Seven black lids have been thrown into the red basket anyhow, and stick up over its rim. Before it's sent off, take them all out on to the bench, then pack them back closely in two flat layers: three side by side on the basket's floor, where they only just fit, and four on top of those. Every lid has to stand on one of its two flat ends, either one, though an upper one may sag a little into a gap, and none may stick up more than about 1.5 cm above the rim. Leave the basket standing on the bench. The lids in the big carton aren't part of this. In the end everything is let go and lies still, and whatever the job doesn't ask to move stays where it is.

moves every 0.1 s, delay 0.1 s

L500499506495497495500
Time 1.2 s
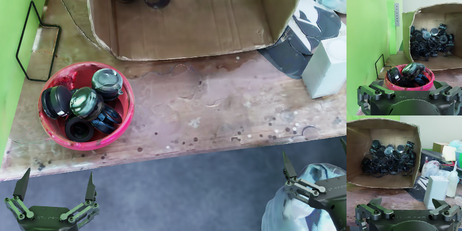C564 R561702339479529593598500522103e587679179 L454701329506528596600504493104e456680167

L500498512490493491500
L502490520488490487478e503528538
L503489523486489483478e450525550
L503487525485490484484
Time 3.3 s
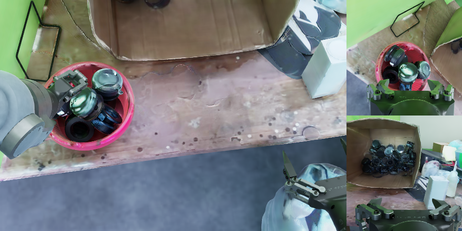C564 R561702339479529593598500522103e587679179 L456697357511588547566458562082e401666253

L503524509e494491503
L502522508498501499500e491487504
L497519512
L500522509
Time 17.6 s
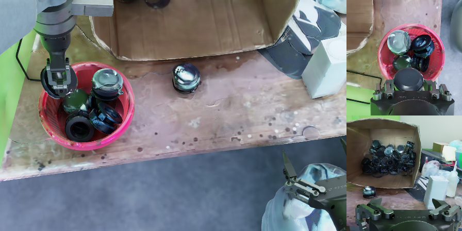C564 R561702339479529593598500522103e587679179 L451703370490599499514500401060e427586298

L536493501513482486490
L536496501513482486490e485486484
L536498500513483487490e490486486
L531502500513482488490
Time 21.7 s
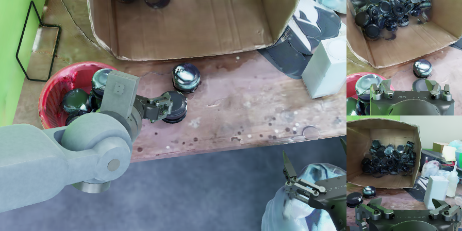C564 R561702339479529593598500522103e587679179 L488711372522572566594504465073e402616284

L449474493489512507500
L447487493489513507500
L456495496491509505500
L468496500495504504500
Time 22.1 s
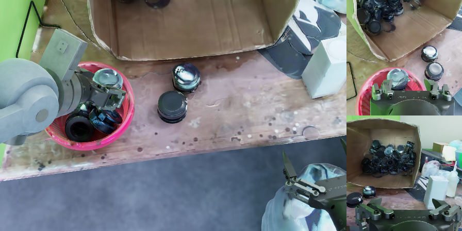C564 R561702339479529593598500522103e587679179 L470703369526583549584505446068e393603273

L485498500498502502500
L493500500e501493500
L498500500e502494502
hold
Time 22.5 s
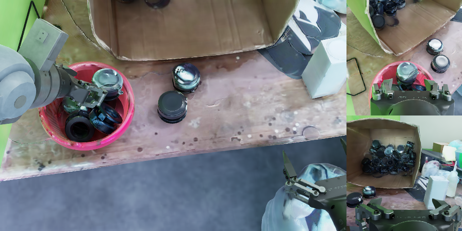C564 R561702339479529593598500522103e587679179 L464703369525585545582506443068e392600272

hold
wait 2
L501504504495506503500
L503509508491513505500
L501510514490514506500
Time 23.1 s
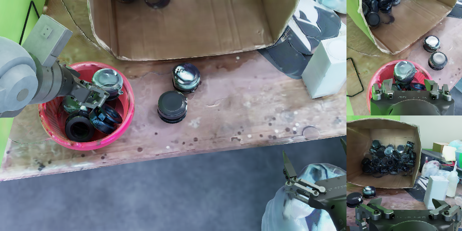C564 R561702339479529593598500522103e587679179 L466704369527588539578504437068e396598275

L496512514490513507500e539477538
L497512515490513507500e546476540
L495509516491514508500
L495511516490514507500
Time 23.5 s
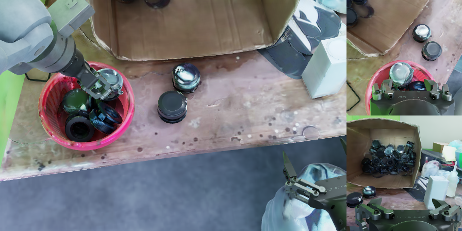C564 R561702339479529593598500522103e587679179 L468709373525595519561499421068e412592290

L497513515490513506500
L497516513494509505500e544506527
L497516510497505503500e532505518
L496515505497503503500
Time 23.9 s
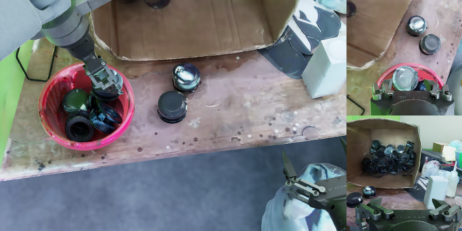C564 R561702339479529593598500522103e587679179 L469714377520598504547494412068e429593301

L498513504498502502500
L500510503499502502500
L499508501
L500508500
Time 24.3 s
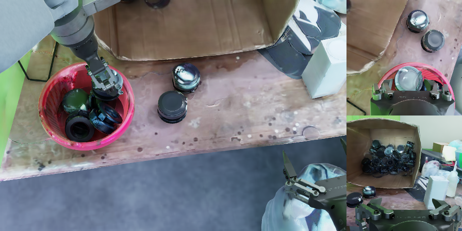C564 R561702339479529593598500522103e587679179 L469719378517598501545493411068e435596304

L500509499
L501509500
L501508500e507502503
L501505501500500500478e506500502
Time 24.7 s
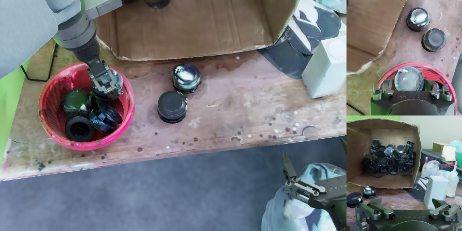C564 R561702339479529593598500522103e587679179 L470722378517598500545492411068e436598304

L498502501500501500478
L498500501500500500485
L499501499500500500486
L499501499500500500486
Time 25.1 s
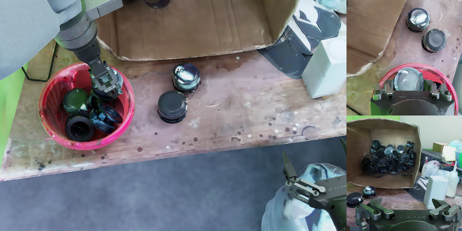C564 R561702339479529593598500522103e587679179 L470722378518598500544492411061e437598305

L499501500500500500486
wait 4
L500490499
L500479499
L499465501
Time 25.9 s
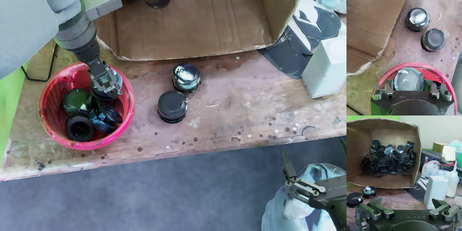C564 R561702339479529593598500522103e587679179 L470720378518598500544492411061e437596304

L499458501
L499473501
L500491501
L500501497
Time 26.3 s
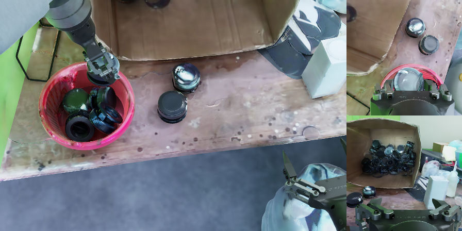C564 R561702339479529593598500522103e587679179 L469708379518598501544493411061e436589302

L499501498
hold
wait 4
L511504496502493500490
L523508492504487499490
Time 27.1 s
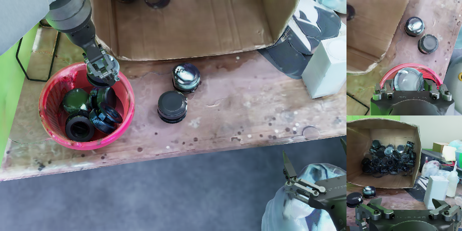C564 R561702339479529593598500522103e587679179 L469709378517598502547493412061e435589302

L541513482505482497490
L549517479505478497490e491498495
L553519474505477497490e501499500
L551519475506477498490
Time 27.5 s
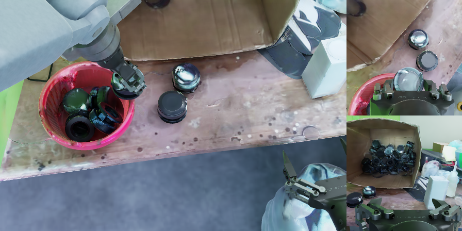C564 R561702339479529593598500522103e587679179 L483714374518597516572498430061e430589300

L550518475506477498490
L551521474505478497490
L551521476505477497490
L549522477506476498490
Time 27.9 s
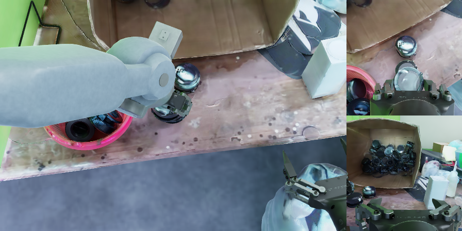C564 R561702339479529593598500522103e587679179 L501722366512594531592501461061e434594303

L535531482504486499490e510549512
L520540487501494499490e498557506
L503533495499496499490
L503517499
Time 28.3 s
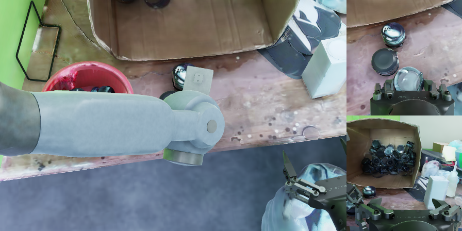C564 R561702339479529593598500522103e587679179 L512735360507592537598501479061e439610307

L503504503e496512499
L502502500e495510498
L501502498
L501502498
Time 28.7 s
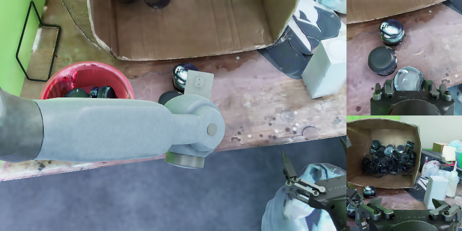C564 R561702339479529593598500522103e587679179 L513737360508592538598500479061e438615307

L501502498
L500502498
L500502498
L500501498
L500501498
L500502498
L500501498
L500501498
L500501498
L500501499500500500514
L500501499500500500514
L500500500500500500511
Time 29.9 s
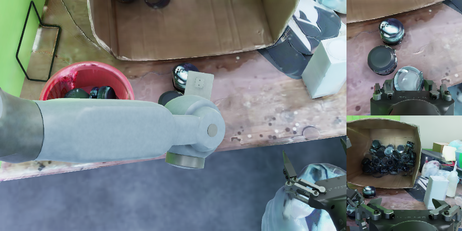C564 R561702339479529593598500522103e587679179 L513737360507592537598500479067e438615307

L500497503
L500497504
L500498503
L501498502
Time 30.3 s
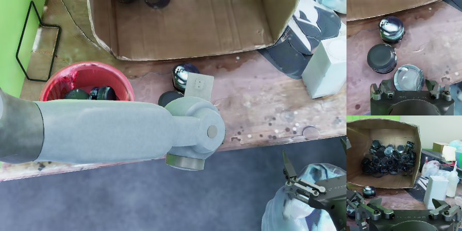C564 R561702339479529593598500522103e587679179 L513738359507593537598501479074e438615307

L500487499
L500476496
L487466492500493495500e465493485
L473463487500487490500e446497474
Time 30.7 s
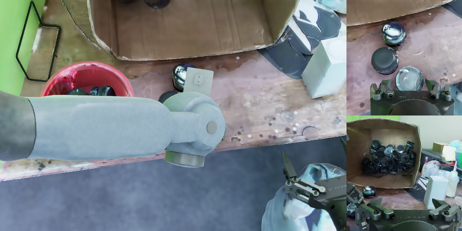C564 R561702339479529593598500522103e587679179 L512731359508592538598500482074e434612305

L461471487499482486480
L461478486499481485480
L457481489499479485486e443513453
L458482488499479485500e446518448
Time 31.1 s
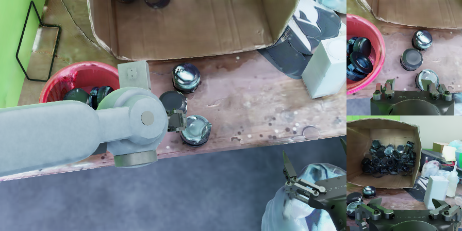C564 R561702339479529593598500522103e587679179 L494719356514591540598481509056e410612291

L457483487499479484500
L458483488500479484500
L458482490500479485500
L459483490499480485500e472515442
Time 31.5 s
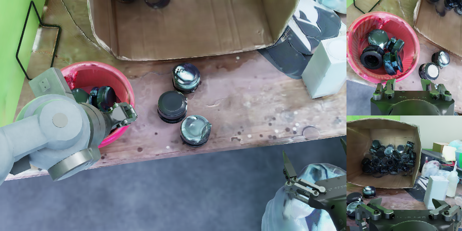C564 R561702339479529593598500522103e587679179 L475712353521587544583461539055e391616270

L468486493500485489500e480517453
L476492493500489492500
L492496495500495495500
L497499499
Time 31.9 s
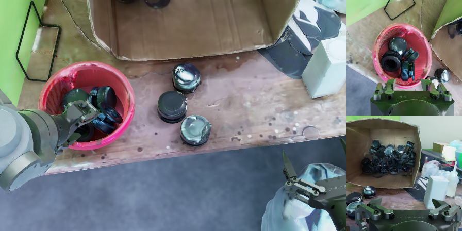C564 R561702339479529593598500522103e587679179 L462707351524584548567450555055e382620254

L502500499
hold
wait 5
L504513507
L507523514499500501500
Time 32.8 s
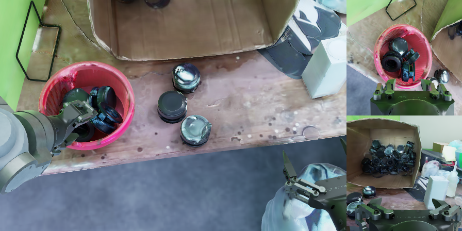C564 R561702339479529593598500522103e587679179 L463707351525584548566449555055e382620254

L506526513
L502521512e507520511
L501518510e506522506
L502516507
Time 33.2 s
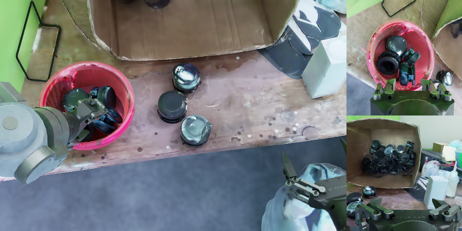C564 R561702339479529593598500522103e587679179 L466715356524585548567450555055e385625260

L501512506
L500509506
L500506503e502512500
L500506502e502514499
